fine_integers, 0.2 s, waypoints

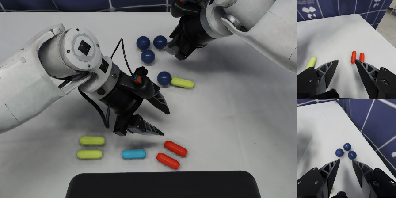R 557 -33 71, 25 54 -81, 91 -41 1, 33. L 363 -4 65, -20 -66 -73, -96 29 0, 46. Camera 4 3 854, 46 2 -89, 1 -100 -2
55706,-3308,7076,-22727,-14703,-7458,3334,36336,-404,6535,14701,-19844,5888,4649

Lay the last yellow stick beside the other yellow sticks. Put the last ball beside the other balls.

54917,-3763,6978,-22485,-14966,-7384,3306,37649,-340,6654,15208,-19538,6082,4648
